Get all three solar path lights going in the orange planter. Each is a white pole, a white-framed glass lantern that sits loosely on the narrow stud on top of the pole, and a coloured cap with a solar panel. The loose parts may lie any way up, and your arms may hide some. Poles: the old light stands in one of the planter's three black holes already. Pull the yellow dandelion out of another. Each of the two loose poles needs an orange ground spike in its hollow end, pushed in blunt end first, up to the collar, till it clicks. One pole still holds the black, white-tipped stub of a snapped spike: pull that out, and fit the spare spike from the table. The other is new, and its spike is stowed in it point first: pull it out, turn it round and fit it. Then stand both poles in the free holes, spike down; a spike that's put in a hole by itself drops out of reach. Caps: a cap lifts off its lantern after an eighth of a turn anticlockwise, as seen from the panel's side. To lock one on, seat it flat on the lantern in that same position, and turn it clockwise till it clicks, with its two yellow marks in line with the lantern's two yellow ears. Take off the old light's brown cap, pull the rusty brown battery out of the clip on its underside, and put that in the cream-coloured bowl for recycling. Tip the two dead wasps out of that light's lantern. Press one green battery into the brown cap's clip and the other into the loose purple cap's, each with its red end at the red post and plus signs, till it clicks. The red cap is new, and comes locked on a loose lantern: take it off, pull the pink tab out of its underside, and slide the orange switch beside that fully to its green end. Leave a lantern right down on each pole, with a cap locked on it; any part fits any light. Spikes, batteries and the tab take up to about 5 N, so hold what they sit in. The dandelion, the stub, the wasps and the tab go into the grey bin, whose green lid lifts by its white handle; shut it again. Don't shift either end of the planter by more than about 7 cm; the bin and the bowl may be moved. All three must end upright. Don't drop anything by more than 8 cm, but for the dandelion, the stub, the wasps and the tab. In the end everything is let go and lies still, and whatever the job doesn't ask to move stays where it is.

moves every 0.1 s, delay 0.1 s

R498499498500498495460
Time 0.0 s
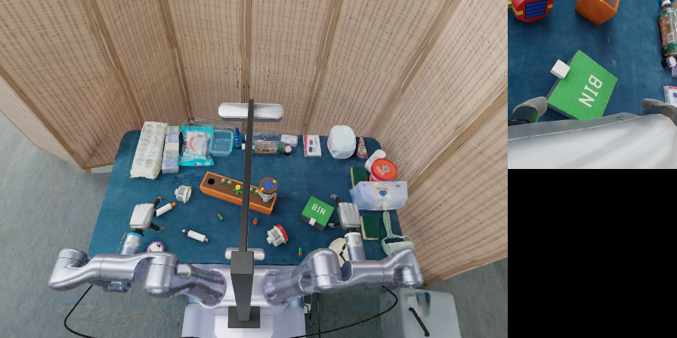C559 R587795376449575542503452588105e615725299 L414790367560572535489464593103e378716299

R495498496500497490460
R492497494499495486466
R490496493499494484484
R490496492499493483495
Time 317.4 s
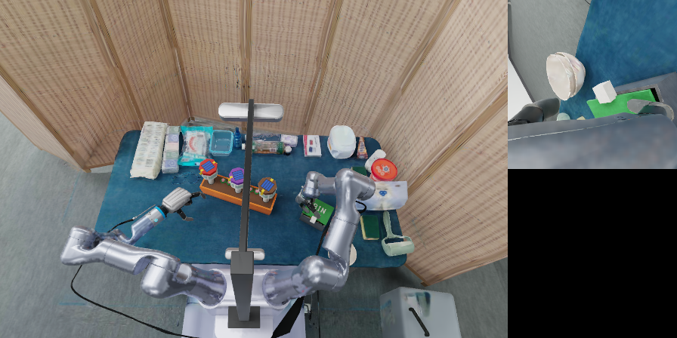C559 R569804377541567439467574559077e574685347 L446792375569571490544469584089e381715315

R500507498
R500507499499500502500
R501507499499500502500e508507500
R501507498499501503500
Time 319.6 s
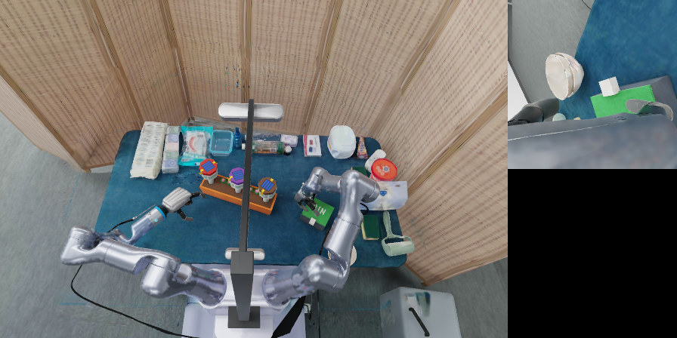C559 R567801379538568437463573557076e578686346 L446792375569571490544469584090e381715315

R507481493
R508492491
R503497497
hold
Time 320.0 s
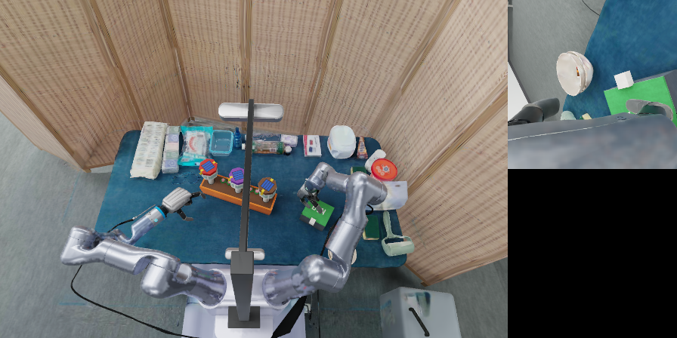C559 R568794379537568437463573557076e580681342 L446792375569571490544469584090e381715315

hold
hold
hold
hold
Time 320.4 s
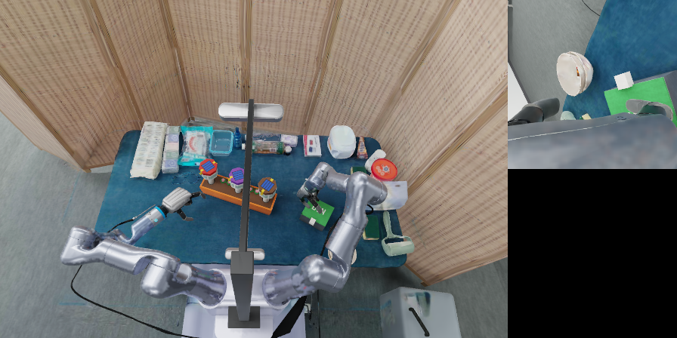C559 R568794379537568437463573557076e580681342 L446792375569571490544469584090e381715315

hold
hold
hold
hold
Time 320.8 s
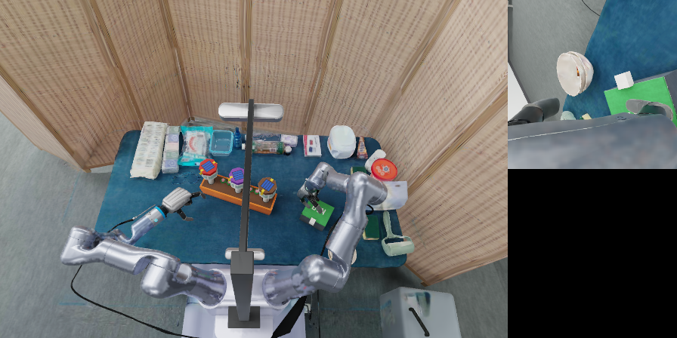C559 R568794379537568437463573557076e580681342 L446792375569571490544469584090e381715315

hold
hold
hold
hold
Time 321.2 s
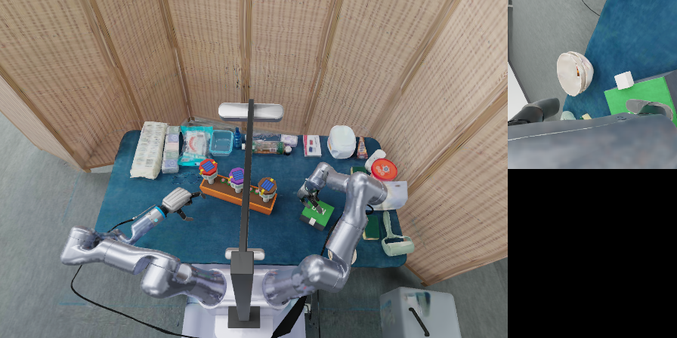C559 R568794379537568437463573557076e580681342 L446792375569571490544469584090e381715315

done
